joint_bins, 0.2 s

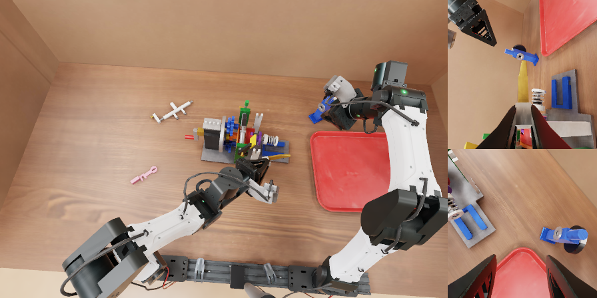R joints -7 113 110 -63 -24 -55, 470 -241 215, 42 36 -83, 77 -63 12, 49. L joints -46 84 34 34 0 70, 298 -55 181, 67 -69 -27, -43 -7 -90, 14. Camera 36 57 868, 40 1 -92, 7 -100 2

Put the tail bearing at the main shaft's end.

123 147 149 128 129 143 133 124 132 133 120 119 109 0
